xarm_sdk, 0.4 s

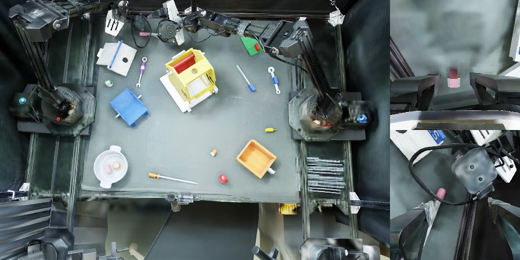R 319 151 99, 12 88 -46, 68 26 68, 62. L 352 327 20, 5 27 -96, -97 23 2, 39. Camera -267 -11 1064, 19 0 -98, 2 -100 1
right.set_servo_cartesian([319.1, 151.4, 98.9, 123.8, -35.0, 151.5])
right.set_gripper_position(846)
left.set_servo_cartesian([351.6, 326.8, 20.0, 179.0, 15.7, -103.7])
left.set_gripper_position(526)

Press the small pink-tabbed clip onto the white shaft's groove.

right.set_servo_cartesian([320.7, 150.3, 103.0, 123.6, -35.2, 151.7])
right.set_gripper_position(848)
left.set_servo_cartesian([345.8, 340.1, 1.3, 177.2, 16.8, -103.3])
left.set_gripper_position(524)
